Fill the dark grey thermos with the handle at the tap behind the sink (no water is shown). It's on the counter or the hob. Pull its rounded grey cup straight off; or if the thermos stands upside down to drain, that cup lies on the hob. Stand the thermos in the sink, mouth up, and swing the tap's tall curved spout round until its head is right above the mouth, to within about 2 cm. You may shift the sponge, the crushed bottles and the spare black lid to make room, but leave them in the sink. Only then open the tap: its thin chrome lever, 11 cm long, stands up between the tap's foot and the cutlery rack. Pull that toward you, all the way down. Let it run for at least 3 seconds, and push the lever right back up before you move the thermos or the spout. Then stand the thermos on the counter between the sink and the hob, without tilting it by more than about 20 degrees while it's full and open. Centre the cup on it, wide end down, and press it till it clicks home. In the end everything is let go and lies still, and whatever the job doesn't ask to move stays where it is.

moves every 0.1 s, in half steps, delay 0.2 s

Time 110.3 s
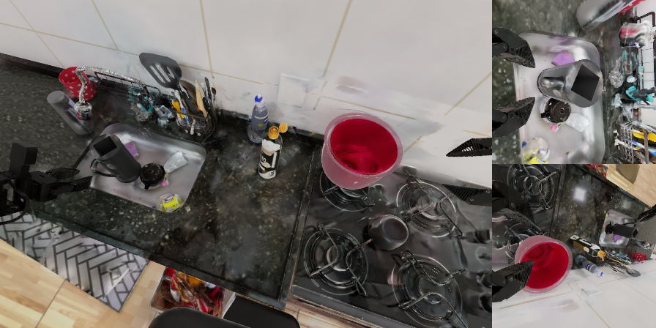C562 R596614308444573539527471592059e616589201 L368689342526577559591500459053e359588234

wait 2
L501510508
L505520515
L506524519
L503516512
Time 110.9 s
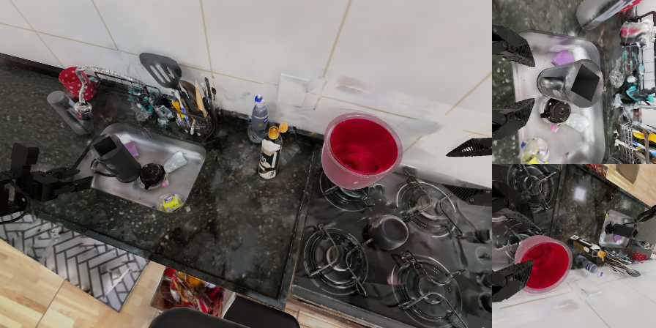C562 R596614308444573539527471592059e616589201 L369690343526577559591500459054e359589236

L503516512
L504518514
L507520515
L504518514
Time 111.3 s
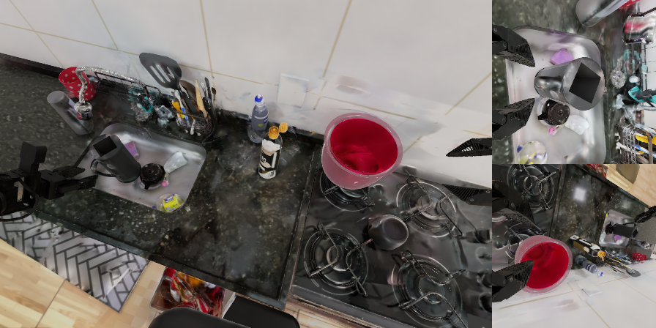C562 R596614308444573539527471592059e616589201 L370694346526576559591500459054e360589241

L502512510
L502512510
L500514511
L502514510
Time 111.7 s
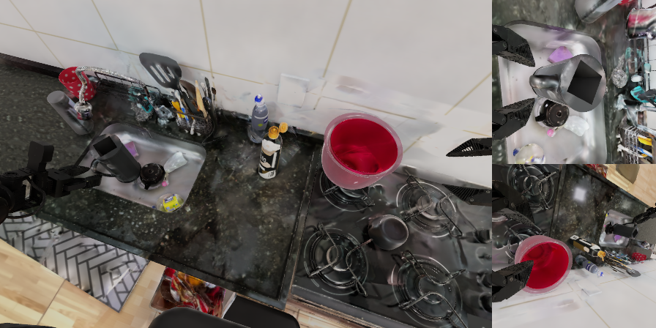C562 R596614308444573539527471592059e616589201 L371697348526577559591500459054e361590246

L500512509
L501510508
L501510508
L501510506
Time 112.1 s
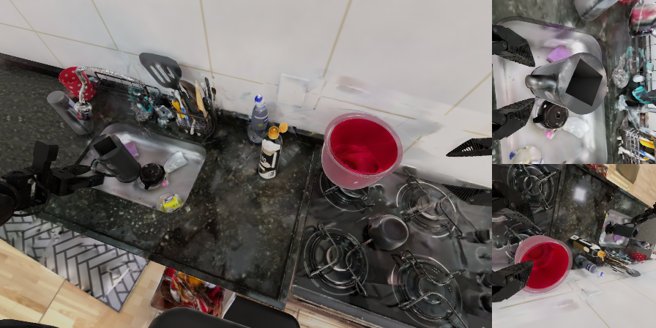C562 R596614308444573539527471592059e616589201 L372699350526577559591500459054e361590249

L501508506
L498508505
L499506507
L501508506
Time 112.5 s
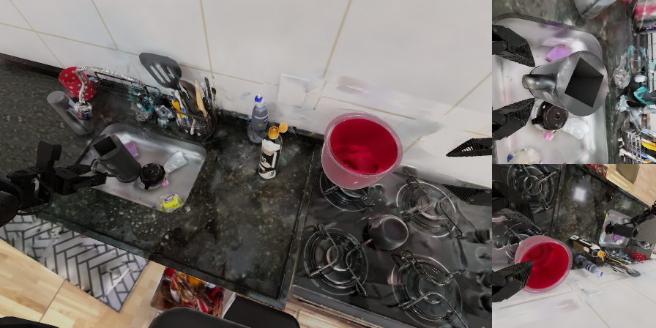C562 R596614308444573539527471592059e616589201 L373701351526577559591500459054e362590253

L501508506
L500508504
L498508505
L500510504
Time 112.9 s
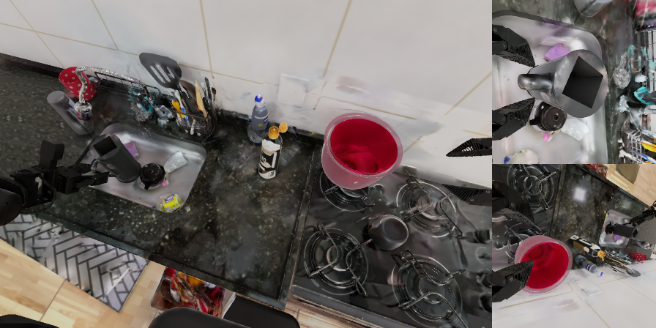C562 R596614308444573539527471592059e616589201 L373702353527576559591500459054e363589255

L500510504
L499510503
L498506501
L497502499
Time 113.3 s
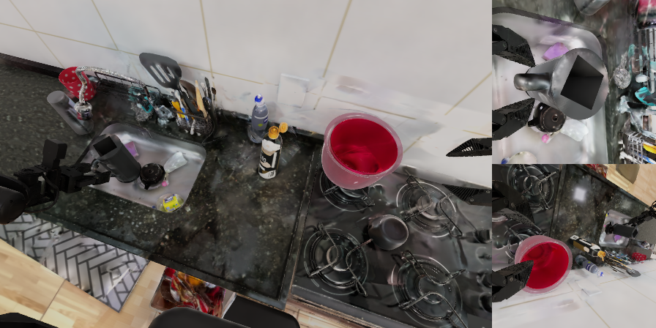C562 R596614308444573539527471592059e616589201 L374704354527576559591500459054e364589258

L496500500
L497500499
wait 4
L500500500500500500460
L500500500500500500460
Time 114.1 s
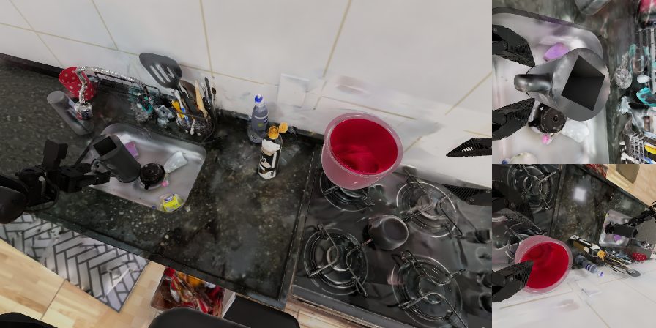C562 R596614308444573539527471592059e616589201 L373704354526577559591500459054e364589259

L500500500500500500460
L500500500500500500472
L497502499500500500476
L497502499500500500476
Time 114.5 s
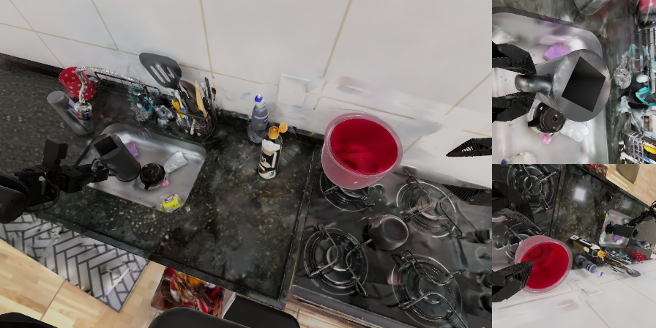C562 R596614308444573539527471592059e616589201 L374704354526576559591500459024e364589259

L497502499500500500476
hold
hold
hold
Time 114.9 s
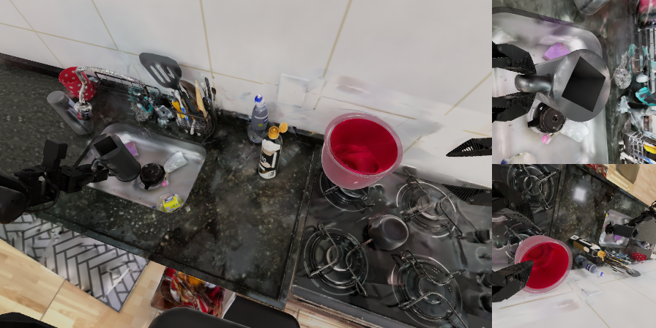C562 R596614308444573539527471592059e616589201 L374704354527576559591500459024e364589259

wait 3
L499490498
L499478498
L502466504
L508458514
L513452518505500498490
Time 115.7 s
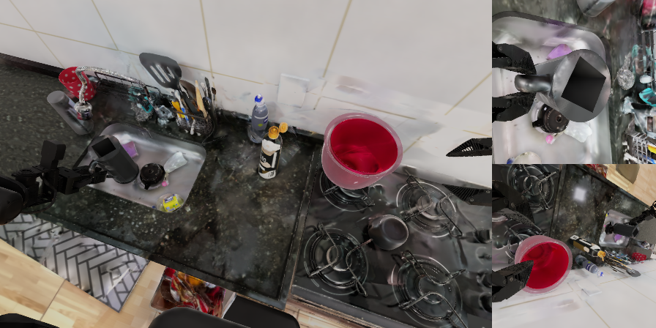C562 R596614308444573539527471592059e616589201 L372703351525578557591500460024e363589255

L515452518505500498490
L515452518505500496490
L512452517505502496490
L512452517505502498490
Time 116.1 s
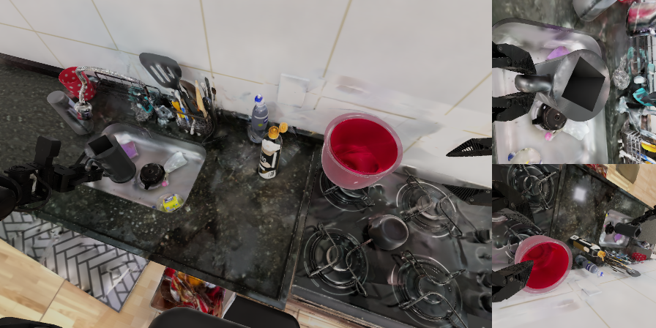C562 R596614308444573539527471592059e616589201 L372697351525578557592500460024e361590249

L509460516505500498490
L512462512505500498490
L510460508505502498490
L512456508505502496490
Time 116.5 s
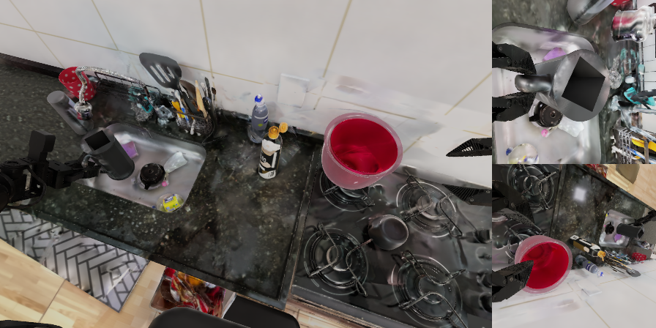C562 R596614308444573539527471592059e616589201 L373692352525578557592500460024e361590246

L512454508505502496490
L512454508505502498490
L512454508505502498490
L512456508505502496490
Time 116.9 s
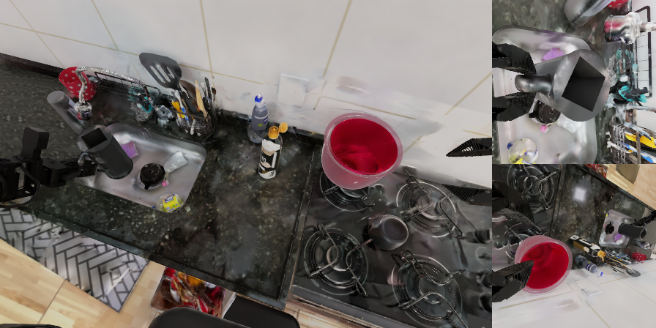C562 R596614308444573539527471592059e616589201 L373686351526578557591499460024e360589241

L510464508505500496490
L509464509
L510460507
L512454508505502498490
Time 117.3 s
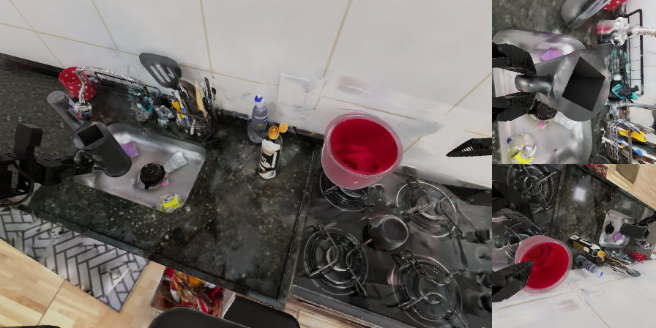C562 R596614308444573539527471592059e616589201 L374681350527577557592498460024e359589238

L511454506505502498490
L511454504505502498490
L511454506505502498490
L511454506505502496490
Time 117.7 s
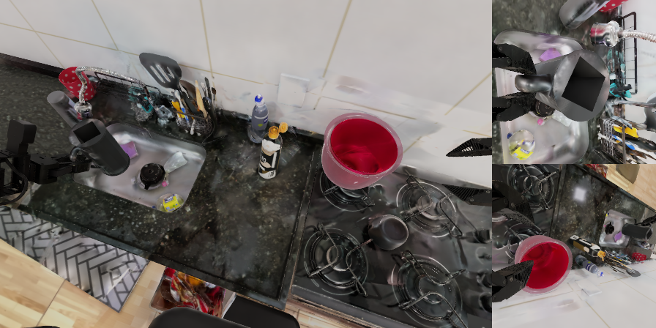C562 R596614308444573539527471592059e616589201 L374675349527577558592498460024e359588235

L510462507505502498490
L508462507
L509460505
L509454505505502496490
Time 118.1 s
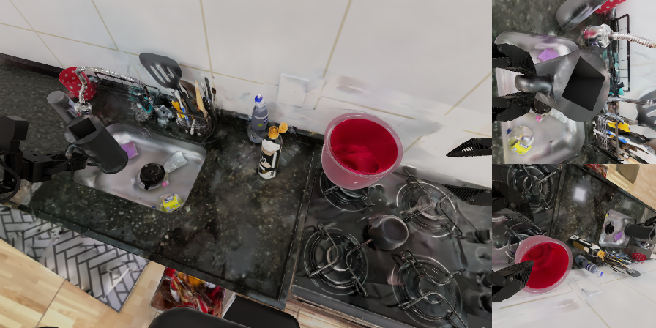C562 R596614308444573539527471592059e616589201 L375670348528576558591497460024e359588232

L511456504505502496490
L508470507
L509480509
L509484509
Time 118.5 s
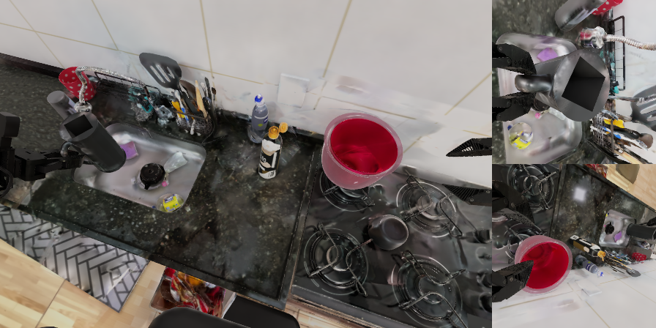C562 R596614308444573539527471592059e616589201 L375665347529576558591496459024e359587231

L509484509
L507484510
L505490506
L504492505
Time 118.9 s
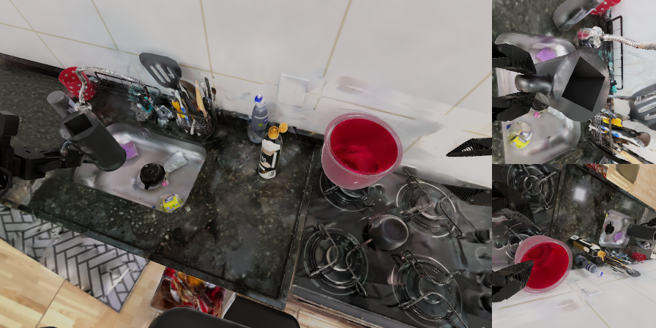C562 R596614308444573539527471592059e616589201 L376664348529575559591496459024e359587230

L503496503
L501496502
hold
hold
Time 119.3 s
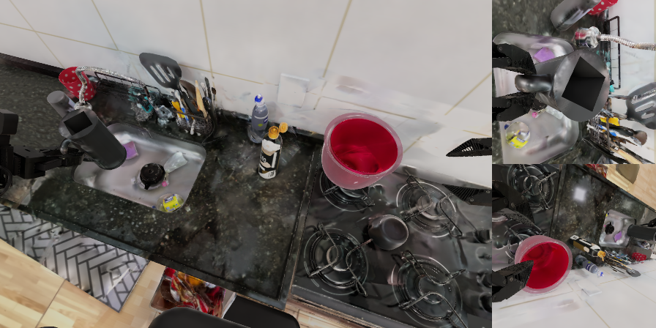C562 R596614308444573539527471592059e616589201 L376664348530575559591496459024e359587230

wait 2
L535506504500508500490e500500511
L628516506498532501490e500502539
L745526494498560501490e505504574
L832526458500582500490e511502602
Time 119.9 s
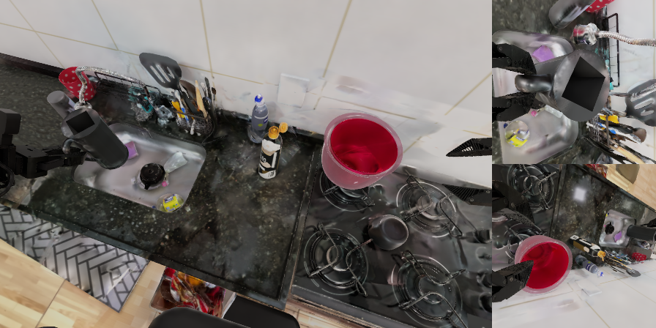C562 R596614308444573539527471592059e616589201 L382664349532575558589497455024e359587233

L716516457500554500490e508500567
L713514417500558500490e514496570
L742518366501574502490e525490590
L700506379497560497490e521490570
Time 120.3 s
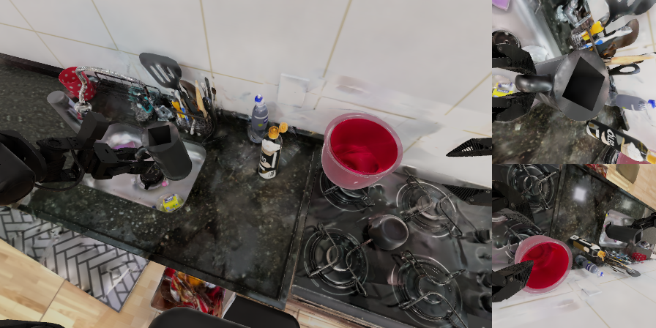C562 R596614308444573539527471592059e616589201 L434669342553575539560499420024e361587249

L636506377498548501490e521490556
L619508370501548502490e524488557
L612502364495548498490e523490551
L535508442498518501490e510496522
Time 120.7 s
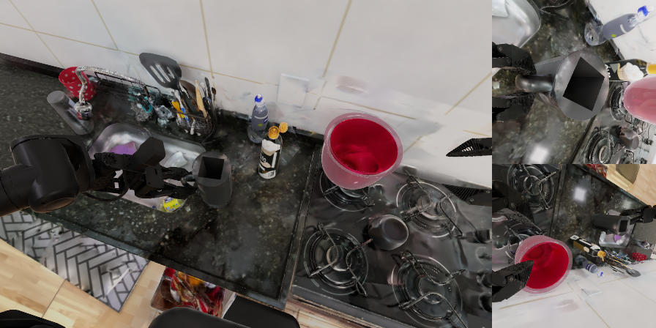C562 R596614308444573539527471592059e616589201 L473668314566574511520497402024e365585261

L503504492
L499502498
hold
L498504496
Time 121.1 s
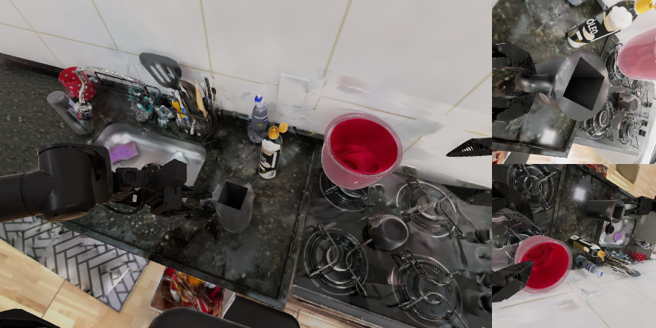C562 R596614308444573539527471592059e616589201 L477669307567574506512497401024e367585266

L497504499
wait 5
L500506500
L500510500
L499510498
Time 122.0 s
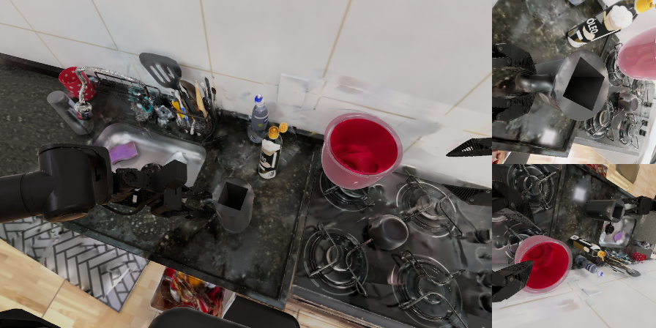C562 R596614308444573539527471592059e616589201 L477669307566575506512497401024e367585266

L501510497
L502510499
L502508499501500497490
L500508500
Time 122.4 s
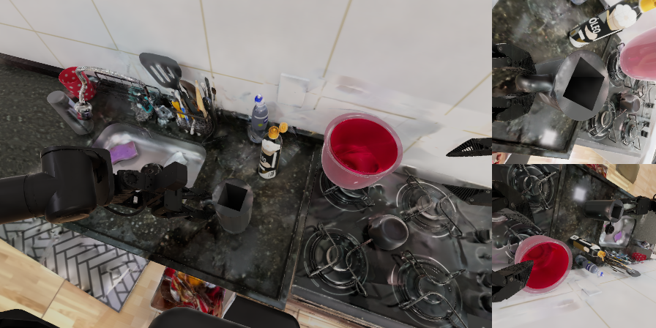C562 R596614308444573539527471592059e616589201 L477672306566575506512497401024e367585266

L499510498
L499510498
L501510497
L501510497
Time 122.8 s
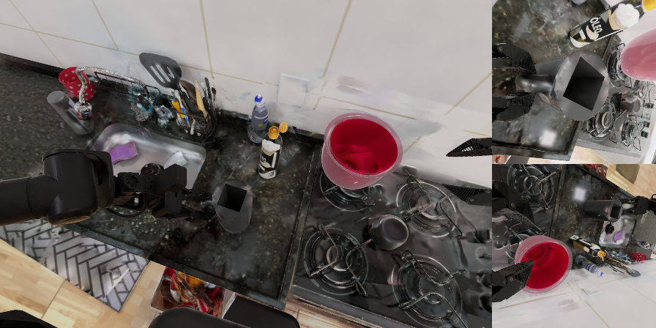C562 R596614308444573539527471592059e616589201 L477673307567574506512497401024e367585266

L502508499
L502504499
L499504498
L499504498
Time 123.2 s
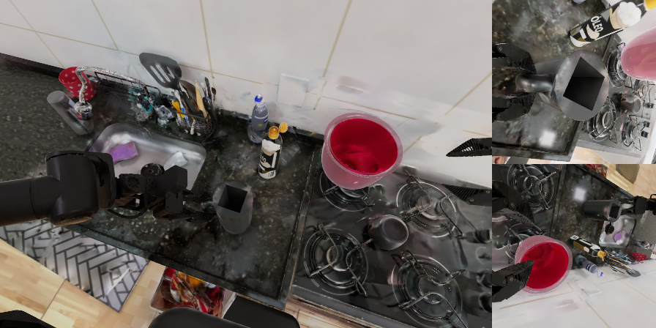C562 R596614308444573539527471592059e616589201 L477674307567574506512497401024e367585266

L499504498
L497504499
L497504497
L497504497
L497504499
L497504499
L497504499
L499504498
L498504496
L497504497
R522580505491506500500e498514501 L497504497
R564764486475520498500e492546493 L497504497
R549734478476516500500e492542493 L497504499
R544798408465514500500e490552483 L497502499
R545764401476512495500e488546479 L497502499
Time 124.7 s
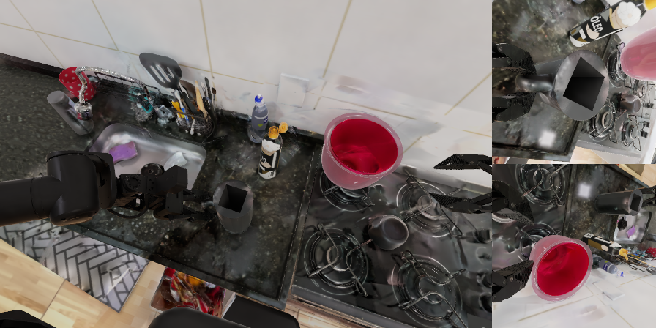C562 R604647306448578535535482592059e615594200 L477674307568573506512497401024e367585267

R523694404471508500500e492532486 L497502499
R499548470492502501500 L499502498
L499502498
L497502499
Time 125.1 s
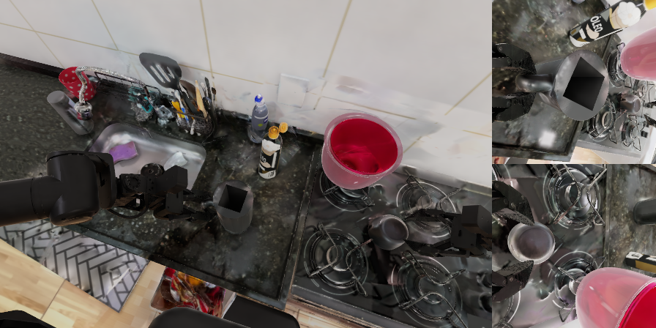C562 R610680294452582530540491591059e614600198 L477674307568573506512497401024e367585267

hold
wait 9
R500500500500500500535 L499502498500500500531
R500500500500500500535 L499502498500500500531
R500500500500500500528 L499500498499500498528
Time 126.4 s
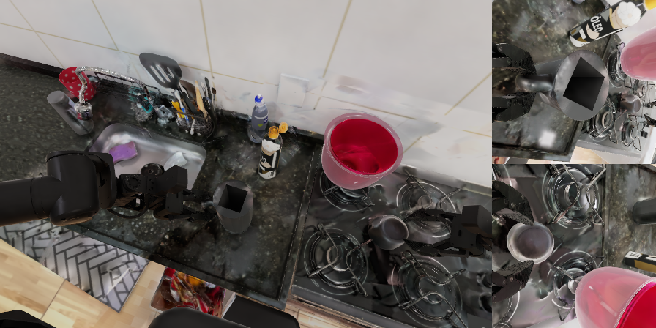C562 R610680294452582530540491591066e614600198 L477674306567574506512498401026e367585267

R500500500500500500512 L502494504501500497513
L502496504
L503496503
L503498501
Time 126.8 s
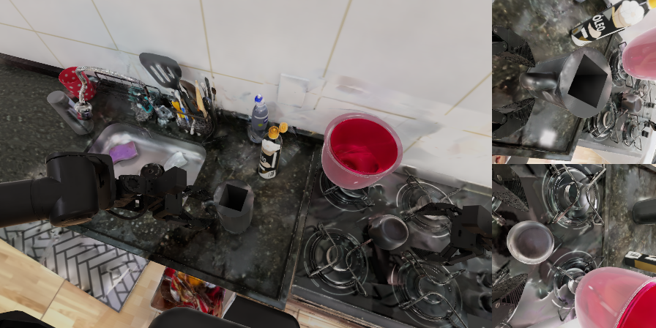C562 R610680294452582530540491591095e614600198 L477675306567574506512497401054e367585266

hold
hold
R497510503497500497500
R492520506494500496500
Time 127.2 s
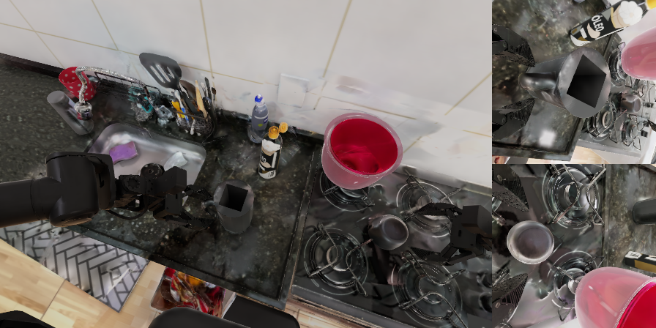C562 R610680294452582530540491591095e614601198 L477675306568573506512497401055e367585266

R484524509493498499500
R484524509493498499500
R488526512494500496500 L494492501
R487526510494500496500 L485484500
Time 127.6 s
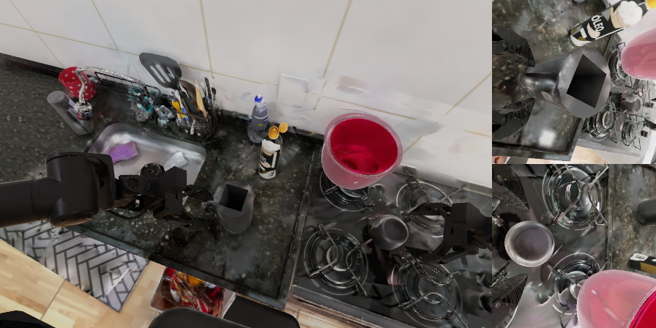C562 R608685295453585525539494592095e613602200 L477675306568573506512497401055e367585265

R487526510495500498500 L482478499
R489526509495500498500 L484476498
R494516505 L491484500
R495510504 L489484500
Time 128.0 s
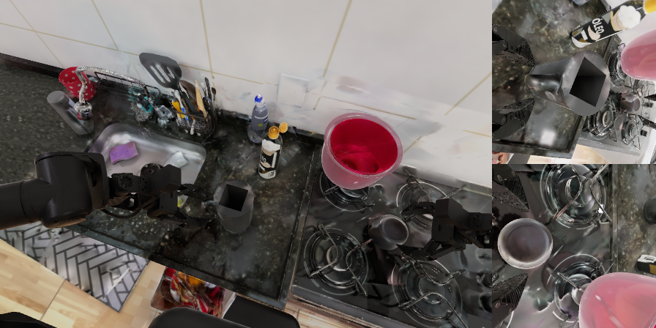C562 R606690296455586522539497592095e612605203 L474672306568573506512497401055e365586262

R499510503 L483480497
R495514504 L481476497
R495516504498500501500 L482476499
R495516502 L482476499
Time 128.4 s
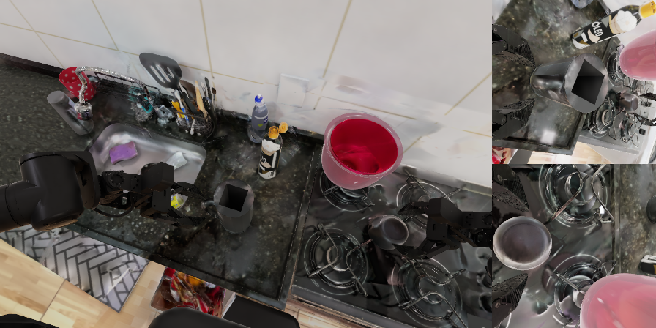C562 R605692297455587522539497592095e611606205 L470668306568573506512497401055e363586257

R496510502 L489484500
R499508503 L491486500
R499508503 L488484497
R496510502 L487482499
